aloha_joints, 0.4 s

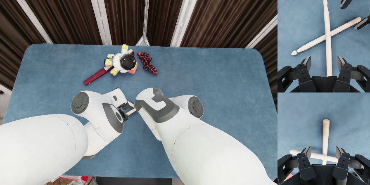R joints 41 14 -16 -143 76 162 25, 460 -61 63, 19 36 -91, -89 46 0, 54. L joints -7 11 -18 -147 -65 172 50, 454 74 72, 22 -31 -93, -83 -56 -1, 55. Camera 227 -4 870, 38 1 -93, 7 -100 2
[-0.131, 0.191, -0.307, -2.560, -1.128, 2.996, 0.872, 0.65, 0.715, 0.245, -0.286, -2.487, 1.333, 2.821, 0.444, 0.64]

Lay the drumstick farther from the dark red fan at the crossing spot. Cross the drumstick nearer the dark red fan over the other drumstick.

[-0.098, -0.150, -0.202, -2.702, -0.776, 2.757, 0.585, 1.00, 0.644, -0.082, -0.434, -2.638, 0.814, 2.728, 0.753, 0.99]
